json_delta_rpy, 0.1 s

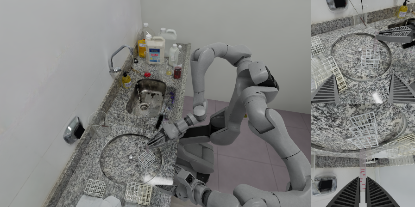R 476 323 317, 75 59 -30, -60 80 5, 12. L 360 467 319, 67 -38 -64, -50 -87 0, 118. Camera 360 724 1153, 13 -64 -75, -98 -20 0

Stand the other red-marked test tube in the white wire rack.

{"right": {"position": {"x": -1.2, "y": 3.2, "z": 1.0}, "rotation": {"roll": -0.2, "pitch": -1.0, "yaw": 0.8}, "grip": 0.06}, "left": {"grip": 1.00}}
